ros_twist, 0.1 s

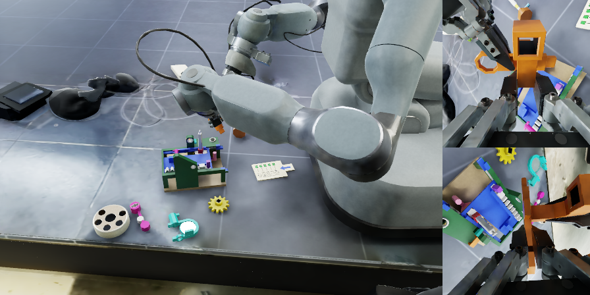R 382 -21 237, 44 48 -76, 30 72 63, 8. L 378 13 250, -8 -65 -75, -51 68 -53, 16. Camera 368 863 873, -1 -76 -65, -100 2 0

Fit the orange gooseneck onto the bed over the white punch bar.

right_twist: {linear: {x: 0.000, y: 0.000, z: 0.000}, angular: {x: 0.00, y: 0.00, z: 0.00}}
right_gripper: {position: 0.023}
left_twist: {linear: {x: 0.000, y: 0.000, z: 0.000}, angular: {x: 0.00, y: 0.00, z: 0.00}}
left_gripper: {position: 0.000}
